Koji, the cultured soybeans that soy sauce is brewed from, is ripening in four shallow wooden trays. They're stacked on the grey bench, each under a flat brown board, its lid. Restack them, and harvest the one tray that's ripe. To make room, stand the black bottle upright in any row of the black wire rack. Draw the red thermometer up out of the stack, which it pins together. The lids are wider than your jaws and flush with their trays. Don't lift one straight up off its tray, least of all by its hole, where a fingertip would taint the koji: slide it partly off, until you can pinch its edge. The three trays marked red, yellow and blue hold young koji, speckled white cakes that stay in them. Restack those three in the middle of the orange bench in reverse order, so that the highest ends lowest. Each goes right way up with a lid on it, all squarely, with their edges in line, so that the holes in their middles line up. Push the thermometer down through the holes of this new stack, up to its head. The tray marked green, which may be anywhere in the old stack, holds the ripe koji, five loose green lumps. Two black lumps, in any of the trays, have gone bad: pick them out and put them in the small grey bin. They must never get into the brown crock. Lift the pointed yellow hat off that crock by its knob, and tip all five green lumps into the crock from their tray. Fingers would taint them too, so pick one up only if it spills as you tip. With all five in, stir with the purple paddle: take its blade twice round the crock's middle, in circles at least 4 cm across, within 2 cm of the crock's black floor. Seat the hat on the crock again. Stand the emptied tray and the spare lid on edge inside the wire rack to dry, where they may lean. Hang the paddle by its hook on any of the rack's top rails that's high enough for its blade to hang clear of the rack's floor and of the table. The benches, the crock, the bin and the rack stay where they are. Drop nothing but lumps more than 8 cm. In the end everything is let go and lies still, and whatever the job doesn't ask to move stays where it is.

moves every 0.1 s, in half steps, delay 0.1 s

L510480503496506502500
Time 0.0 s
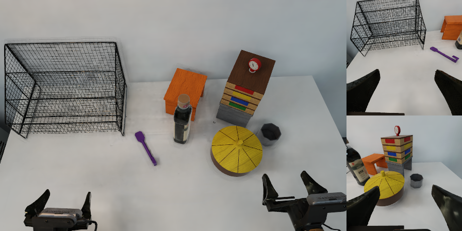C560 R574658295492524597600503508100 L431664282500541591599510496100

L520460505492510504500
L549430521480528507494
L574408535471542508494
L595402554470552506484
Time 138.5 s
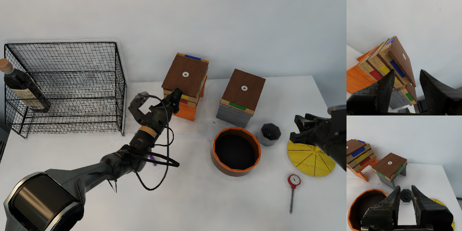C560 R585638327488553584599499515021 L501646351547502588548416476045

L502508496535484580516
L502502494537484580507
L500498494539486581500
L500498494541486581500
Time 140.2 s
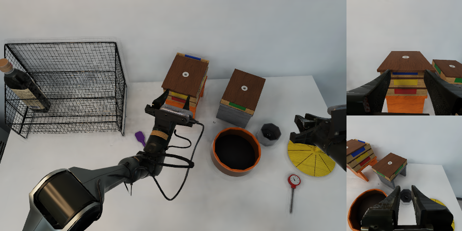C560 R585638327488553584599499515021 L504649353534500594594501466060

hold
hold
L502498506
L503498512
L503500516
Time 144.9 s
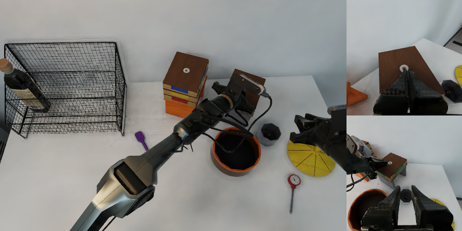C560 R585638327488553584599499515021 L556658363559547565574501433000

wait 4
L500514500500500502500
L502530498498500504500
L502544498496500506500
L502560498493502510500
L497556488493502512500
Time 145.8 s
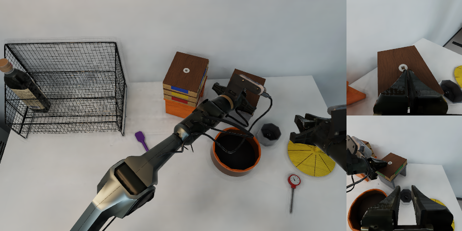C560 R585638327488553584599499515021 L557659363559548565574499433000

L489542479493502514500
L486536469491504513500
L484536465489504515500
L482538463489504515500
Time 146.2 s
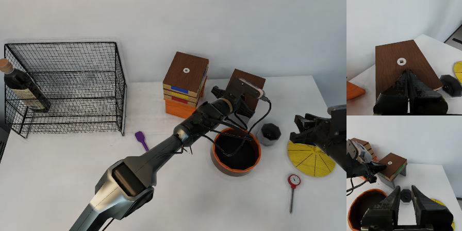C560 R585638327488553584599499515021 L556661360558551563574500432000

L480538463489502515500
L478538461489502515500
L478538463489502515500
L485520477493502510500
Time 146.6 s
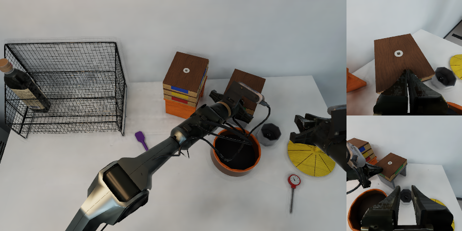C560 R585638327488553584599499515021 L553661354557556560573500431000

L492500494498500504500
L496484504502500500500
L497466510506500498500
L497470510506500498500
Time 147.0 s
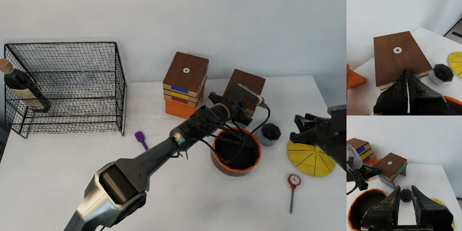C560 R585638327488553584599499515021 L553661353557557560573500431000

L498478508
L496490506
L494498506
L494498506
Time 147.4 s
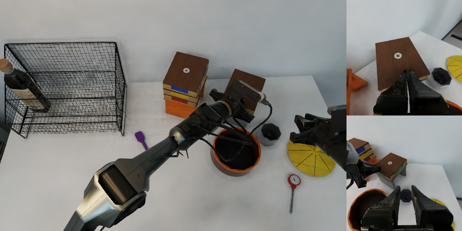C560 R585638327488553584599499515021 L553657354558555561573500431000

L494498506
L496498504
L496498502
L498500502
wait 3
L511506521504500494500
L522510539511498491500
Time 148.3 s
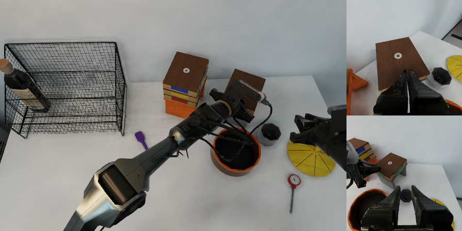C560 R585638327488553584599499515021 L553657354558554561572501431000

L523506550511496489500
L519506549509496489500
L510506533504496494500
L505506516
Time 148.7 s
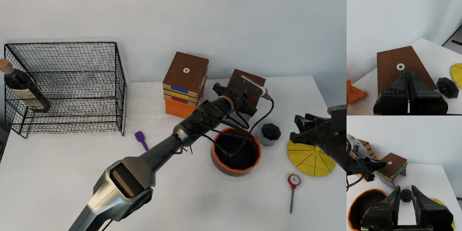C560 R585638327488553584599499515021 L557656361560547565573501432000

L502512506
L500516502
L502518502
L502518500
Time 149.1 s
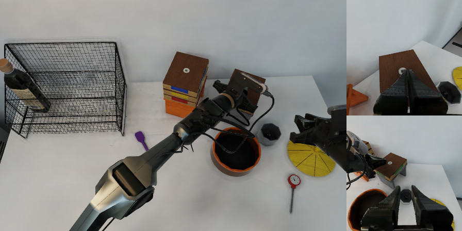C560 R585638327488553584599499515021 L557655362560546566574501433000

L500516500
L500510500
L500506500
L500506500
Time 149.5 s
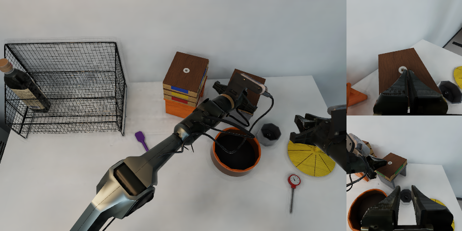C560 R585638327488553584599499515021 L557656362559547566574500433000

L500504500
hold
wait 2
L500520500498500502500
L502536500496500504500
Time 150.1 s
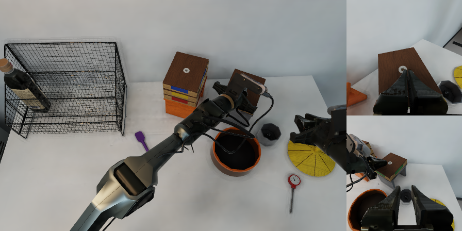C560 R585638327488553584599499515021 L557657362559547566574501433000

L502550502494500506500
L502554502494500506500
L497534490494502506500
L491532477491502509500
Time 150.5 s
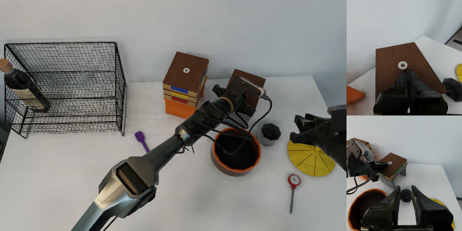C560 R585638327488553584599499515021 L557661363558549565574501433000

L486534467489504511500
L480534463487502513500
L480534461487502515500
L483534457485504515500
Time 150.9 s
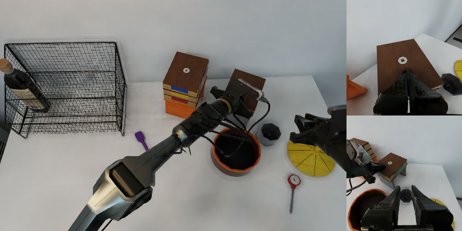C560 R585638327488553584599499515021 L554661359558552563574501432000

L483536455485504513500
L483536453487504515500
L492516469491502509500
L499496484496500504500
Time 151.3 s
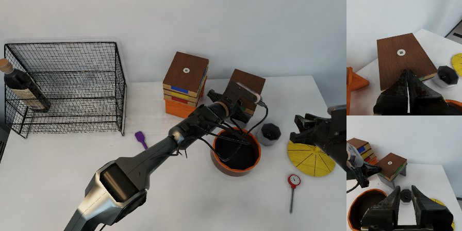C560 R585638327488553584599499515021 L552661355556555561573502431000

L502480494498500498500
L504464498502500496500
L504466498
L506468498
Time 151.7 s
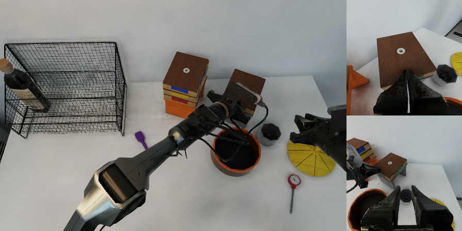C560 R585638327488553584599499515021 L552661355556556561573502432000

L504472498
L504476498
L504478496
L504476496
L504478498
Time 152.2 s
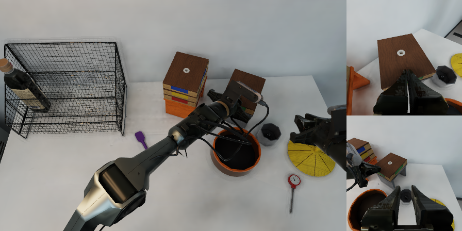C560 R585638327488553584599499515021 L552660355556556561573502432000

L504482498
L504490496
L502498496
hold
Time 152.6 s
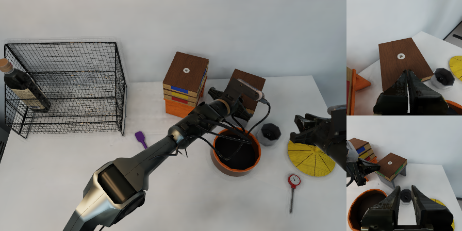C560 R585638327488553584599499515021 L552657355557554562573501432000

hold
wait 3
L495488492479484483514
L489472481460468465508
L487472477445454455520
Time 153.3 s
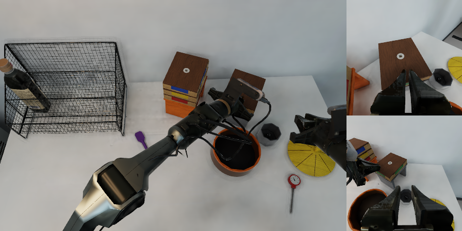C560 R585638327488553584599499515021 L552655354556556561577491437010

L487476477441450452515
L489504483439446454527
L491526489438444458520
L492530496443442456524
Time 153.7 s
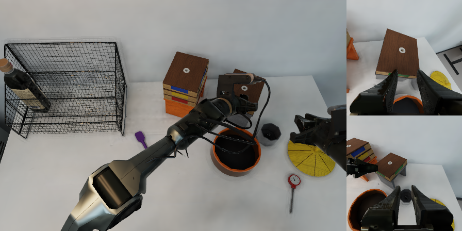C560 R585638327488553584599499515021 L550653350554561558584453473042

L494534500445440457516
L494540506447438457519
L493540510447438457512
L495540514451438455506
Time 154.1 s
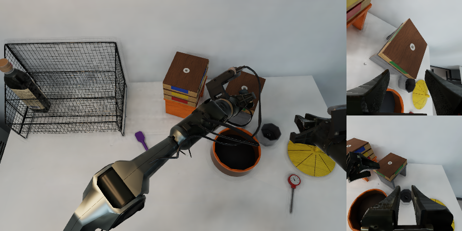C560 R585638327488553584599499515021 L550656350550565557570431519068

L495540518453436455500
L501546524466452468500
L504552528479470483500
L506542528492486494500
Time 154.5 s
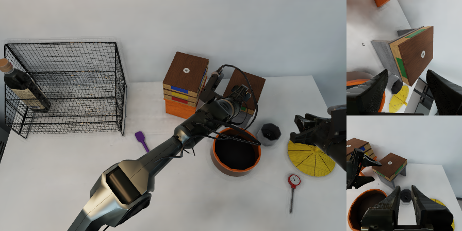C560 R585638327488553584599499515021 L551660352547567557545426549069

L506530528498494498500
L501518522
L497514516
L493514510
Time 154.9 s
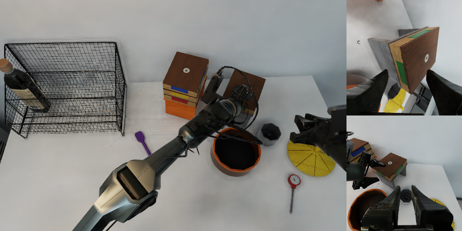C560 R585638327488553584599499515021 L553663354548566558542425552069

L493514510
L491516509
L491514509
L494514508
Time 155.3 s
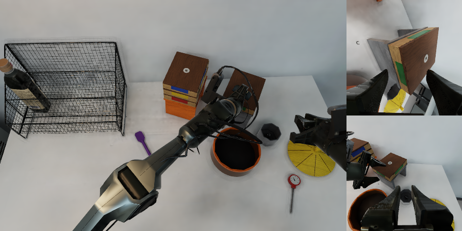C560 R585638327488553584599499515021 L553663355547566558542425551069

L496510504
L498504502
hold
hold
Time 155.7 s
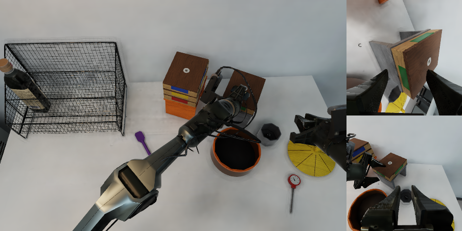C560 R585638327488553584599499515021 L552665355546567558542426552069

L500516500498500502500
L500532500498500504500
L500546500496500506500
L498552500494500506500
L495540490494500508500
L489538477491502509500
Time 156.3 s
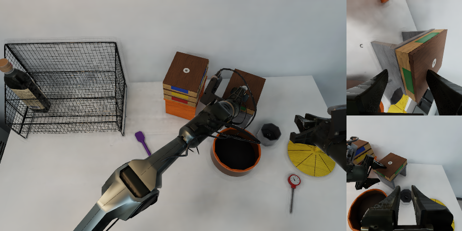C560 R585638327488553584599499515021 L552668355546568557543427553069

L486538467489502513500
L480538461485502515500
L479538457485502515500
L479538451485502515500
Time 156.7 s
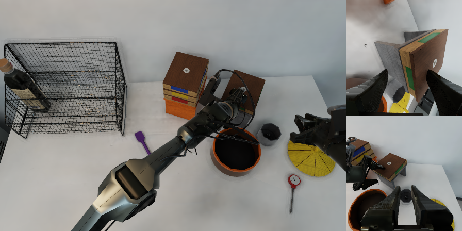C560 R585638327488553584599499515021 L550668354545569556544428553070

L479536449485502515500
L481538449485504517500
L490522463489502511500
L497502480496502504500
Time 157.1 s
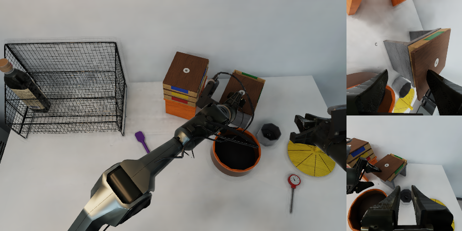C560 R585638327488553584599499515021 L548667349543573554547431555070

L501488490500500500500
L502474496502500498500
L504476496
L504478496
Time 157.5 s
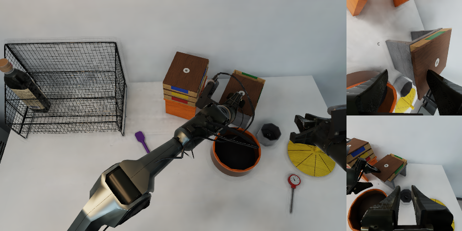C560 R585638327488553584599499515021 L547667349542574553548432556070

L504482496
L504486496
L504486494
L504488496
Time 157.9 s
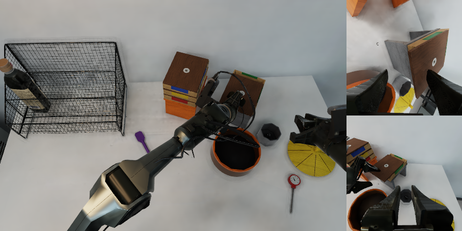C560 R585638327488553584599499515021 L547666349542573553548432556070

L504490496
L504490496
L504492496
L502494496
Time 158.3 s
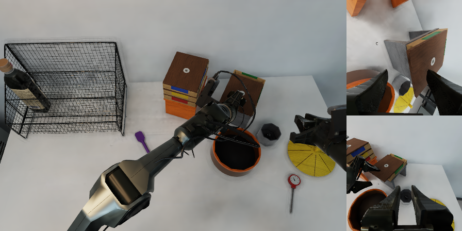C560 R585638327488553584599499515021 L547665349542573553548432556070

hold
hold
L500504500
L500506500
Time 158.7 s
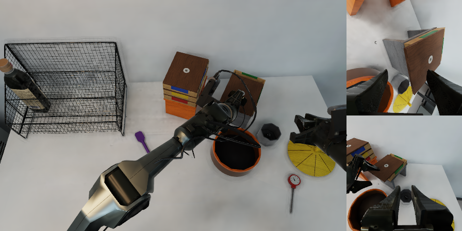C560 R585638327488553584599499515021 L548664348543573554547431555070

L500506500
L500506500
L500504500
L500504500
L500504500
L500504500
L499492490507506490500
L499478480515514479500
L491468481524516469500
L483458489530514464500
L468468500530506464484
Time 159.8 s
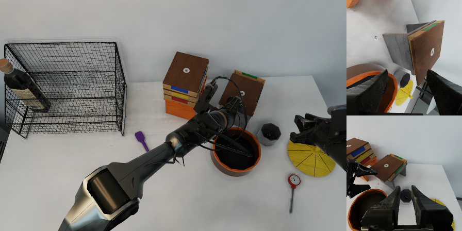C560 R585638327488553584599499515021 L547663343553565554544424548070

L457484509530502466484
L459492520534498464492
L464492528540496462500
L468488532544492463481
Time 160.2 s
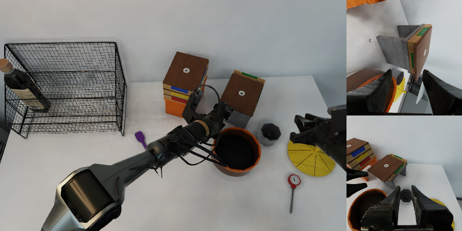C560 R585638327488553584599499515021 L541663343565545561530411534055

L470486532544490463481
L480496531548490465491
L488506529548490465500
L500502532538492474500
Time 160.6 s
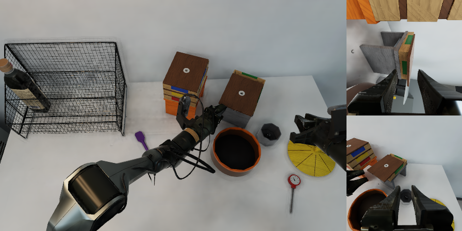C560 R585638327488553584599499515021 L538662347569514571508401512036

L508496533527492484500
L514488533514496493500
L516480535506496496500
L511486525
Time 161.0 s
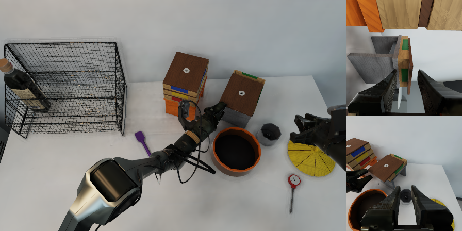C560 R585638327488553584599499515021 L540663351568499574499400500036

L503496516
L497504510
L496506508
L496504508
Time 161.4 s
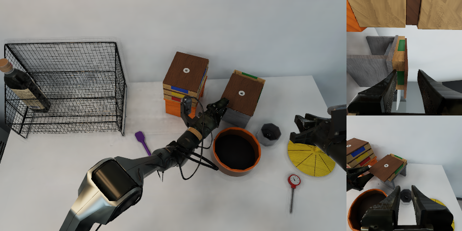C560 R585638327488553584599499515021 L542662353567499574499400500036

L496504508
L498502506
L500500504
hold
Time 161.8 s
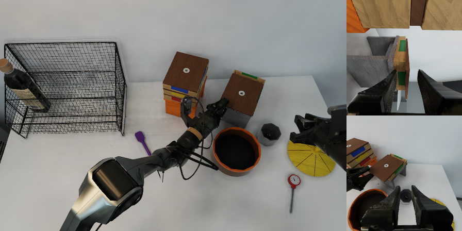C560 R585638327488553584599499515021 L542662353567499574499400499036

hold
hold
hold
L498500502500500500464
L498500502500500500464
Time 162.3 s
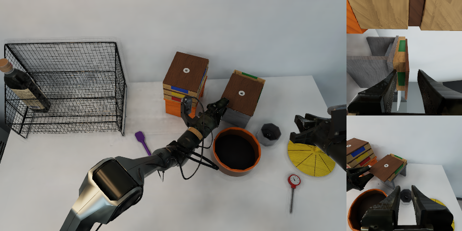C560 R585638327488553584599499515021 L542662354567499574499400499029

L500500500500500500480
hold
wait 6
R502500506498502504500 L487448481506500494496
R503500512496504506500 L474394464513500489496
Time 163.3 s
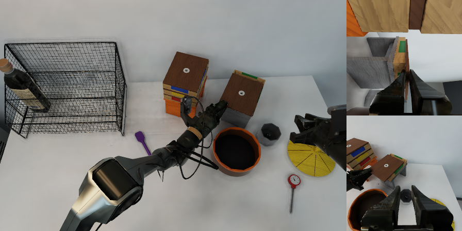C560 R585638327488553584599499515021 L541662354567499574500400499006

R509512525485512511500 L464364462508500493496
R510526535477518517500 L460346469502498498496
R515534543473524518500 L429372486494490506496
R517538549473528520500 L396406500487484513496
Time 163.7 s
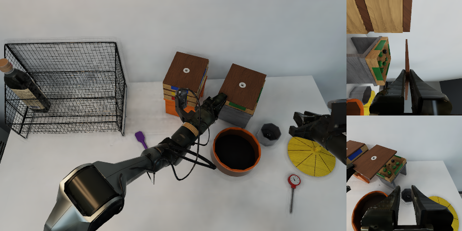C560 R585640330489558580599507508021 L536643349567497575498400497006

R515534555477530519500 L363442510481478517496
R512530559481532515500 L349458511479474519496
R508526565485532513500 L348462499477474517496
R506524568489532511500 L350460491479476517496
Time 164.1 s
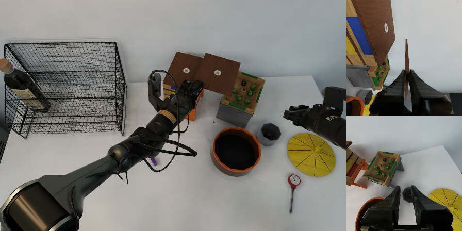C560 R586646338494569572598518490021 L515632351556511582507401508006

R497520574495532512500 L351460481477478513496
R491518578499530512500 L353460473477480511496
R481514583503528512500 L354464465477480509496
R475512585507526512500 L354468461475478509496
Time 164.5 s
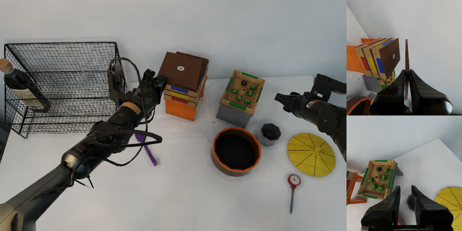C560 R585650349502572569593524472021 L490625349544526586513403523006

R465516584509522513500 L354470457475478509496
R457522582511520513500 L357470453473478508496
R456542561509512511500 L359478445470480506496
R459560542506506506500 L361482441466480504496
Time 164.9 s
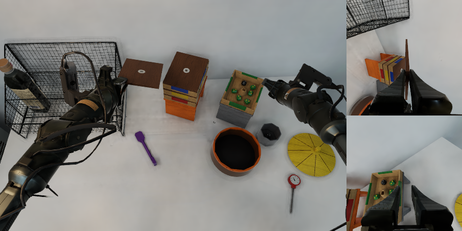C560 R579654361507570571586532461021 L465621342530542586513409540006

R474546524 L363502440456482499496
R485530511 L367522442446484495496
R494514504 L373546444439490486496
R496510502 L381562447435494480496
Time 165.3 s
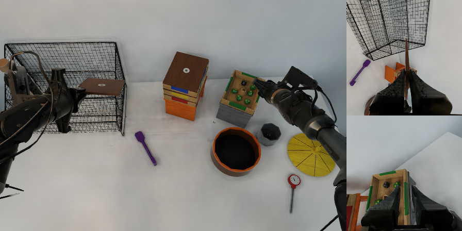C560 R576659365507568573585535459021 L440622334520563575507423564006

R496510502 L418580461451498481496
R496510502 L454586473467500484496
R498510500 L485558489485502491496
R498508500 L498532494492500494496
